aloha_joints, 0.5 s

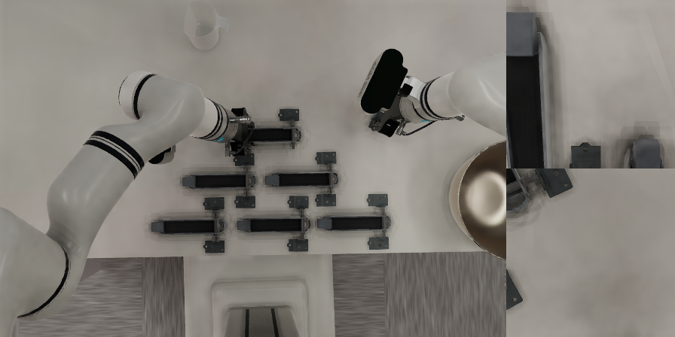R joints 60 94 -149 -33 -89 -57 -228, 415 -242 28, 6 3 -100, 90 -43 4, 30. L joints -69 -114 133 22 90 57 71, 382 25 21, 0 -31 -95, 100 0 0, 30. Camera 295 20 720, 3 0 -100, -2 -100 0
[-1.202, -1.987, 2.330, 0.388, 1.566, 0.993, 1.234, 0.48, 1.047, 1.641, -2.592, -0.582, -1.558, -1.000, -3.973, 0.48]

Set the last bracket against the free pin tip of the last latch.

[-1.202, -1.987, 2.330, 0.388, 1.566, 0.993, 1.234, 0.00, 1.059, 1.672, -2.590, -0.545, -1.556, -0.997, -3.982, 0.28]
